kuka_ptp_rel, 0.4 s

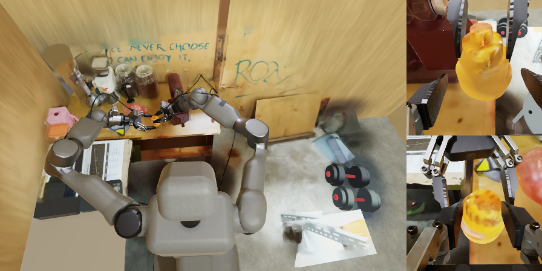R joints 28 76 -66 59 67 -16 -51, 577 209 165, -3 82 -57, 100 5 1, 42. L joints 132 39 -66 -67 -93 -20 65, 575 217 134, 19 -86 -47, -98 -22 1, 74. Camera -155 -30 1235, 50 -2 -87, -3 -100 1

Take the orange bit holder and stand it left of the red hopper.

R: GRIP(0.0)
L: PTP_REL {A1 0.20, A2 0.29, A3 -0.08, A4 -0.07, A5 -0.05, A6 -0.04, A7 -0.36}
